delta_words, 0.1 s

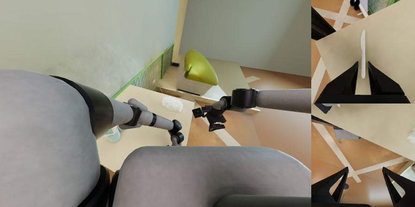R 297 452 283, -1 100 -2, -1 2 100, 90. L 54 642 122, -45 82 -35, -61 0 79, 25. Base. Camera 682, 1 72 69, 100 -1 0

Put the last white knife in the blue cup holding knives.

R right 0 L down 4 open 1 B500500500
